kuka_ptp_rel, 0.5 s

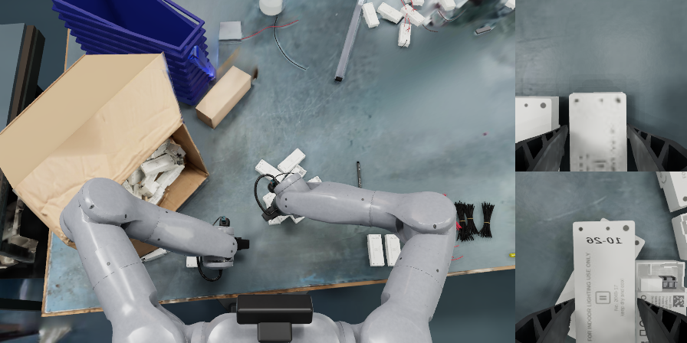R joints -16 -57 -20 -98 121 41 -44, 377 -48 43, 14 10 -98, 58 -81 0, 44. L joints 0 -58 52 -120 -147 -16 48, 267 112 21, 21 0 -98, 0 -100 0, 42. Camera 50 34 1220, 36 -1 -93, 0 -100 1

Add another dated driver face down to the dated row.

R: PTP_REL {A1 2.54, A2 1.40, A3 0.73, A4 -2.74, A5 3.31, A6 1.13, A7 -1.82}
R: GRIP(22.1)
L: GRIP(40.7)
